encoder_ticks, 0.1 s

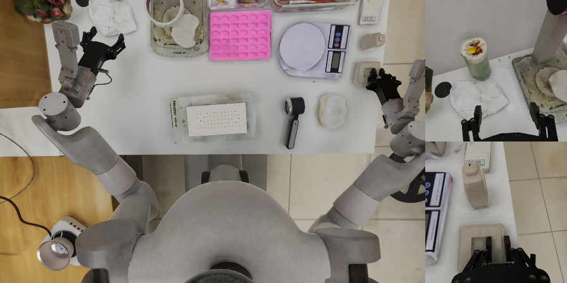R joints -21 16 38 -105 -2 44 40, 360 -479 39, 70 -3 -71, -4 -100 1, 18. L joints 1 10 -23 -116 23 54 -58, 466 320 160, 78 -20 -59, -26 -97 -1, 71. Camera 304 -2 863, -19 5 -98, -2 -100 -5
1810,2227,2477,859,2023,2554,2505,18,2063,2162,1783,733,2308,2660,1394,71

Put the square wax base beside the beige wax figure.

1817,2218,2470,884,2022,2527,2496,0,2063,2162,1783,733,2308,2660,1394,71
